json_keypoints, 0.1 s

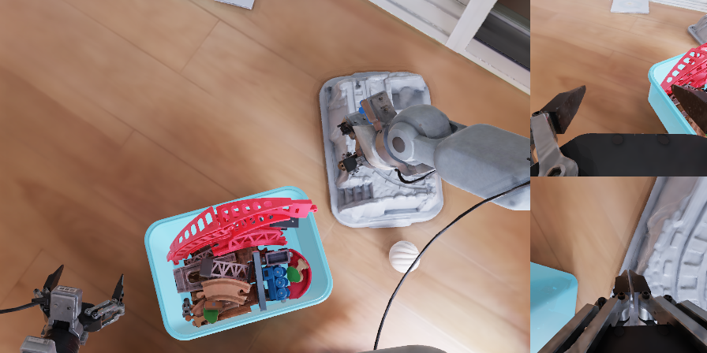R 454 -145 71, 11 30 -95, 36 -90 -25, 4. L 294 320 226, 77 -24 -59, -29 -96 2, 101. Camera 117 53 1445, 24 -3 -97, -14 -99 0
{"right": {"points": [440.3, -181.7, 184.9, 449.4, -134.4, 74.3, 458.0, -156.0, 68.4]}, "left": {"points": [201.6, 349.2, 296.4, 277.0, 261.9, 227.3, 311.8, 378.2, 225.0]}}

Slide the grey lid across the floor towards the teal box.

{"right": {"points": [430.6, -218.8, 183.6, 439.4, -172.4, 72.7, 448.0, -194.0, 66.9]}}
